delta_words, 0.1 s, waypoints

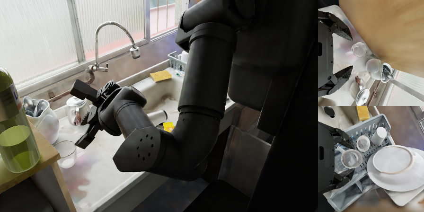R 333 590 1295, -9 95 31, 97 1 24, 76. L -284 585 621, -68 73 2, -4 -7 100, 95. Camera 817, 0 58 81, 100 0 0

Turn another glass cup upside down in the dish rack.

R right 5 down 48 away 2 tipnear 1 tipleft 1 close 41 L left 8 down 12 near 17 tipnear 4 tipleft 4
